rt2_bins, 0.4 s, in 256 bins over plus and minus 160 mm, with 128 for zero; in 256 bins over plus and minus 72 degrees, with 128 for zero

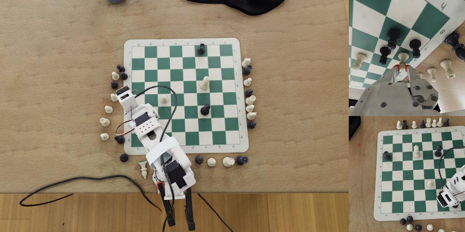R 157 90 39, 35 19 -92, -44 90 1, 10. Camera 1 0 715, 20 -2 -98, -7 -100 1

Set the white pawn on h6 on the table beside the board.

0 147 166 161 130 124 139 245
